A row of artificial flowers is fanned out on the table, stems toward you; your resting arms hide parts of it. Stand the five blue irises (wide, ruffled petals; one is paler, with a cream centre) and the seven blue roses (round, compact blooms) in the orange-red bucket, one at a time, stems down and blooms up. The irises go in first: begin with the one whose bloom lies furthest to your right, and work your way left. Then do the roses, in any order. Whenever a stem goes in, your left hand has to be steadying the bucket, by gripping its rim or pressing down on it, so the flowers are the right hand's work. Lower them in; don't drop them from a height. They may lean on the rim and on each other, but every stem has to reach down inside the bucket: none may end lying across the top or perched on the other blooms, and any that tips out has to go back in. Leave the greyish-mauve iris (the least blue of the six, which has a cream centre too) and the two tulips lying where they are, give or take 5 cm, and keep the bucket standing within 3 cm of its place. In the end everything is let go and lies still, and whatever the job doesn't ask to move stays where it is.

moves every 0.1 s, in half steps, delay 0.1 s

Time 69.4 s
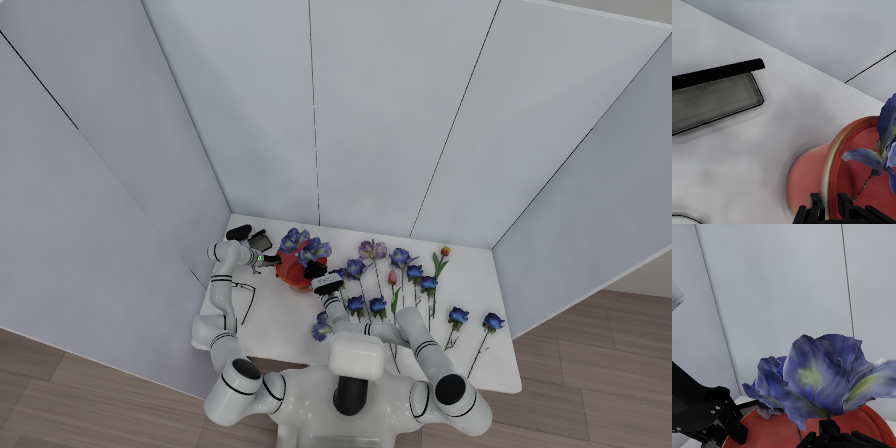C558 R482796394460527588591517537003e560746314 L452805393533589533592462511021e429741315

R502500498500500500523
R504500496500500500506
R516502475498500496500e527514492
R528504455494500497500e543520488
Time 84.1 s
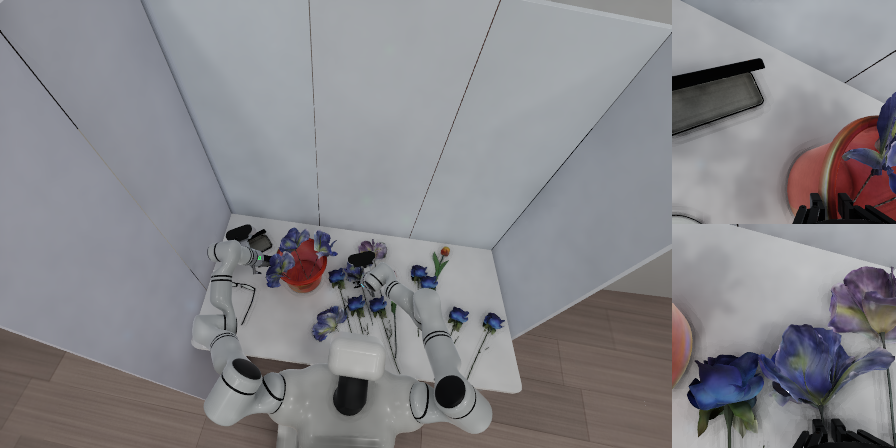C558 R534839387493594533598499522007e568734323 L453805393533589533592462511021e429741315

R494498501
R494498501
R496498502
R496472502
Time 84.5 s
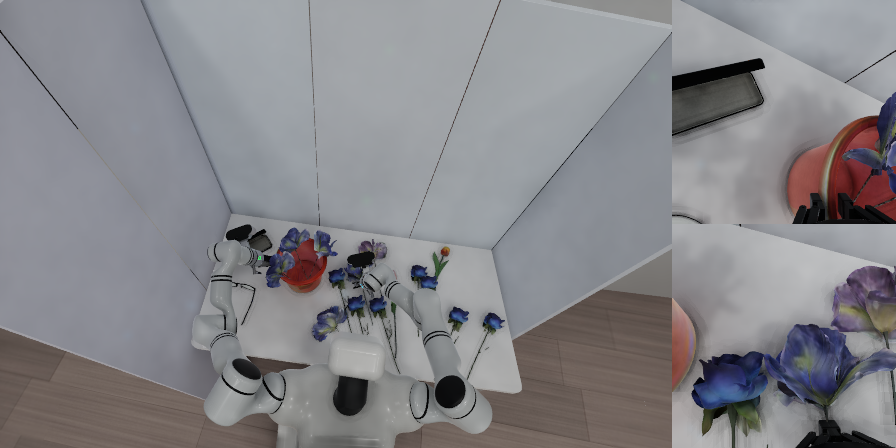C558 R534839387493594533598500522001e568734324 L453805393533589533592462511021e429741315

R496446500
R507410507
R513388509
R511390511
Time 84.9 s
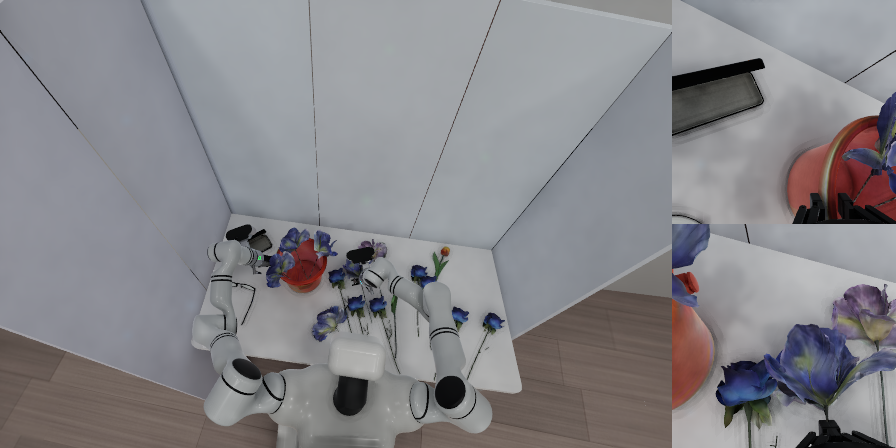C558 R532827386492594532598501522001e574728327 L453805393533589533592462511021e429741315

R511406509
R506448505e511460509
R503482506e501478506
hold
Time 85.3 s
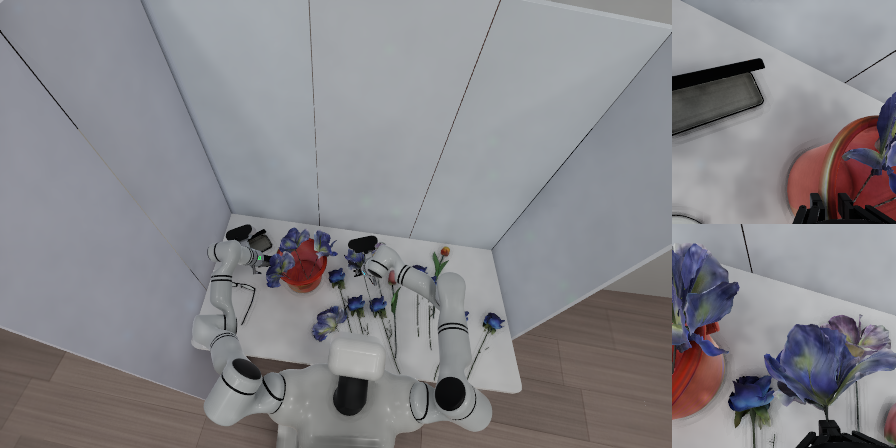C558 R533812387493594533598500522001e579718329 L453805393533589533592462511021e429741315

hold
hold
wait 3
R506480499510498505500
R510460501521498510500
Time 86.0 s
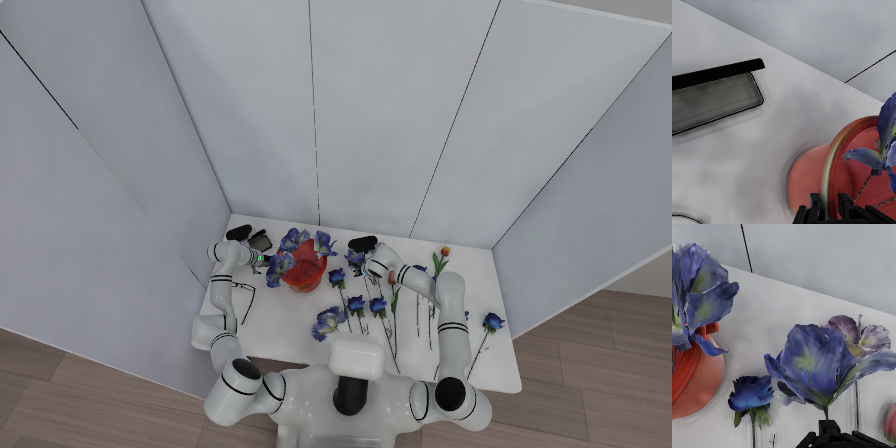C558 R532811387492594534598501522001e581717329 L453805393533589533592462511021e429741315

R513434509531498513500
R503416514538498517500
R483402518544496518500
R472398521546498520500
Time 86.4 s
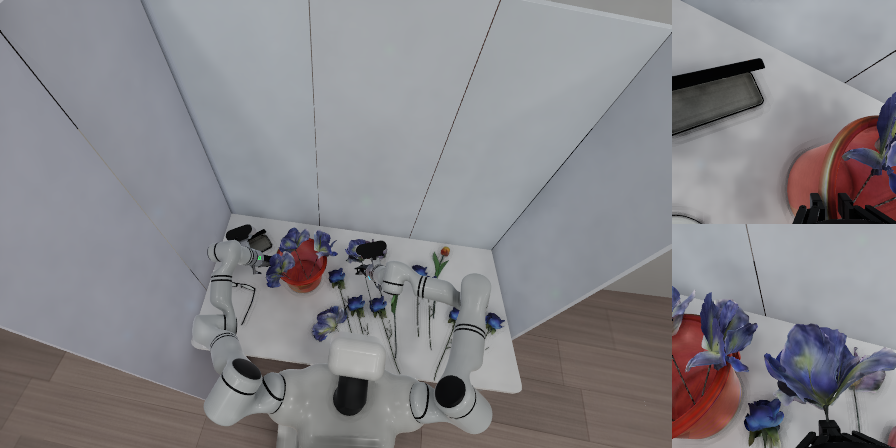C558 R531796388481582554597507524001e594714326 L453805393533589533592462511021e429741315

R456394520546498520500
R448396521546498520500
R431398516546498520500
R423402513544498522500e466546501
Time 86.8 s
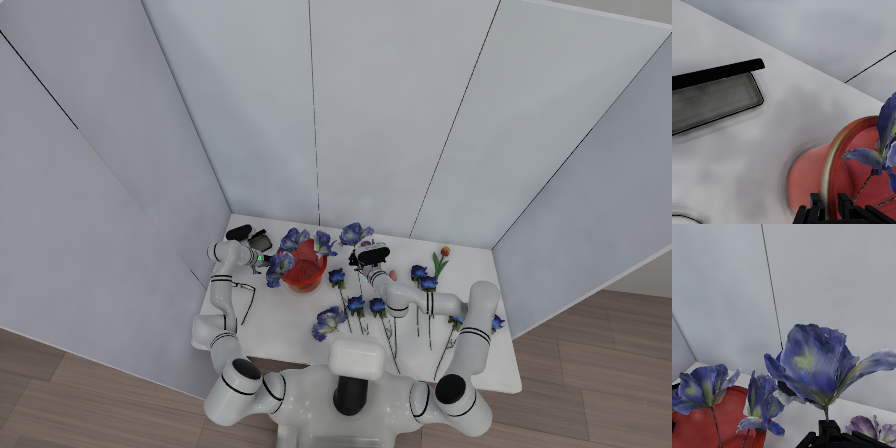C558 R522774393470555578595512528001e598719323 L453805393533589533592462511021e429741315

R410408508544496522500e450552502
R404412504544496522500
R395426495542496524500
R395440491542496524500
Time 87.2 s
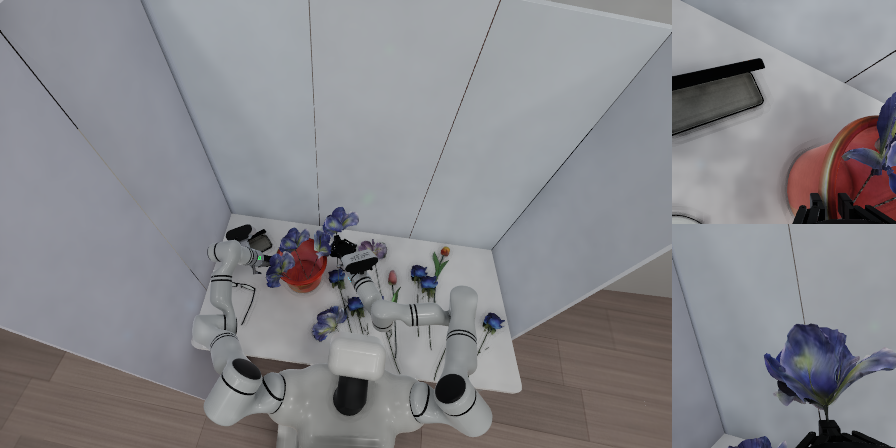C558 R504755396462522590592517535001e588730323 L453805393533589533592462511021e429741315

R396468477542492522500
R399488467540490523500
R418514463534488519500
R434528462529488514500
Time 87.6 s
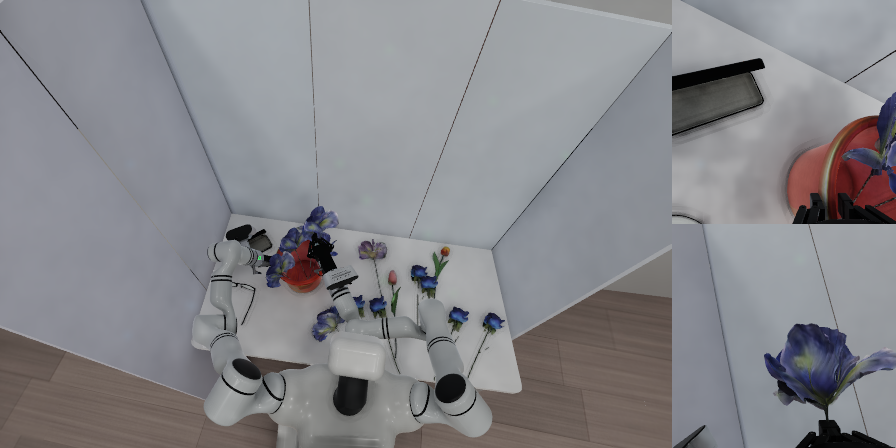C558 R486749393457488590587521544001e572743318 L453805393533589533592462511021e429741315

R463554467514492499500
R479570468501492488500
R496584476490494479500
R500592478488494473500
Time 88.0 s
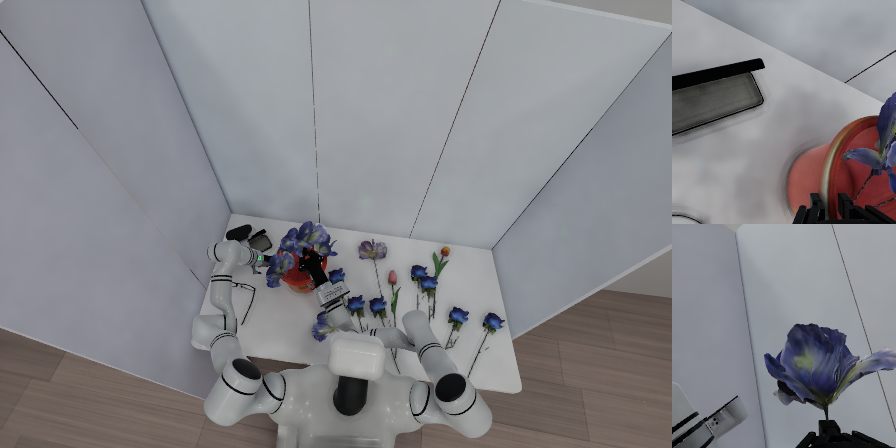C558 R479760387451483585584515551001e565749312 L453805393533589533592462511021e429741315

R502592478488492473500
R504592480488492473500e530520479
R502588480488492473499e528522475
R502586480486494475499
